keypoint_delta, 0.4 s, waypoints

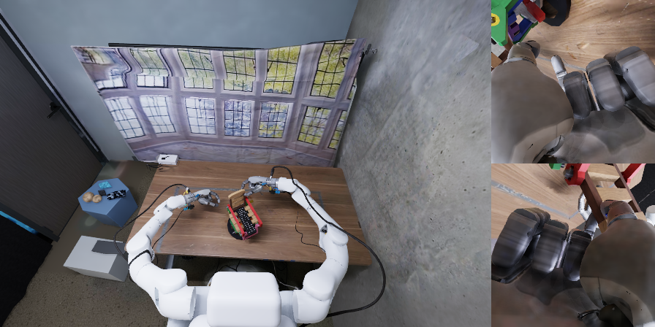R 5 1042 661, -59 70 -41, 46 -13 -88, 10, tips -48 -158 229, -46 -174 228, -23 -147 130, -4 -151 127, 16 -156 123. L -154 1163 661, 72 58 -39, 18 39 90, 22, tips -67 150 222, -66 179 222, -30 149 127, -9 149 125, 11 154 120. Camera 1293, 1 76 65, 100 -1 0

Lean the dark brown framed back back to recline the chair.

R500500500505499491495501509t500500500i500500500r500500500 L490503502499506508498505499t500501500i500499500
